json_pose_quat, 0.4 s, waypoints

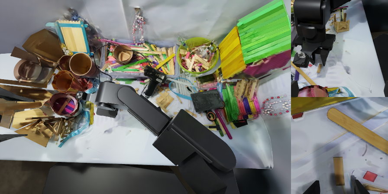R 416 65 34, 0 17 -99, 100 -1 0, 33. L 320 229 219, 13 -93 -35, -99 -14 0, 86. Camera 314 -85 603, 27 3 -96, 15 -99 1
{"right": {"position": [0.416, 0.065, 0.034], "rotation": [0.060, -0.708, -0.701, -0.060], "gripper": 0.033}, "left": {"position": [0.320, 0.229, 0.219], "rotation": [0.375, 0.619, -0.539, 0.430], "gripper": 0.086}}

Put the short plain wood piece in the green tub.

{"right": {"position": [0.417, 0.069, 0.004], "rotation": [0.063, -0.682, -0.726, -0.060], "gripper": 0.034}}
